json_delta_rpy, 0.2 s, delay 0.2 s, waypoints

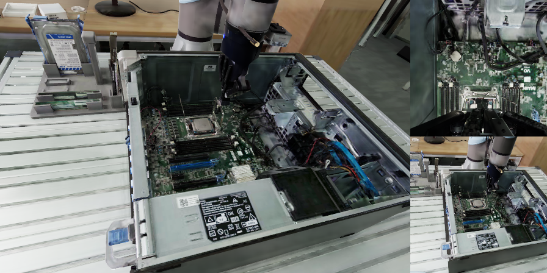R 334 -8 109, -1 0 -100, 100 -1 -1, 1. Camera 692 -204 410, -62 28 -73, 26 95 15

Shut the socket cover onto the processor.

{"arm": {"position": {"x": 0.4, "y": -16.7, "z": -1.8}, "rotation": {"roll": -0.3, "pitch": -0.5, "yaw": 0.1}}}
